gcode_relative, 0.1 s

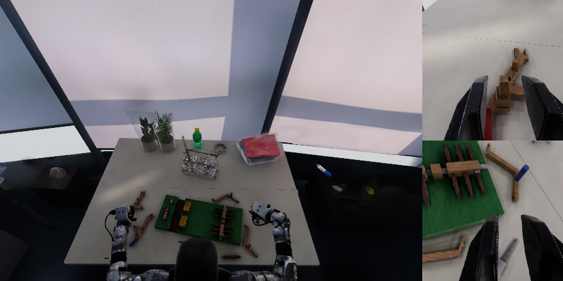R 326 -236 134, 56 57 -60, 82 -48 31, 20. L 349 380 72, 94 13 -33, 15 -99 4, 31. Camera -104 -17 1073, 69 -1 -73, 2 -100 3

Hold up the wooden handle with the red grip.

T1 G91 G1 X5.3 Y9.1 Z0.5 A-2.1 B-2.5 C2.2 S20.8
T2 G91 G1 X4.5 Y0.8 Z-1.8 A0.2 B-0.1 C0.2 S30.6
